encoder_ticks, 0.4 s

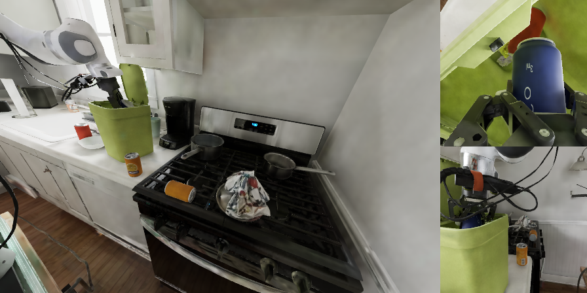R joints 14 -11 6 -125 -7 129 63, 533 171 246, 25 0 -97, 61 78 16, 65. Camera 139 -589 438, 82 37 -44, 46 -88 10
2208,1928,2112,620,1973,3513,2759,65

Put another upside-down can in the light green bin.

2208,1999,2106,619,2028,3526,2715,80
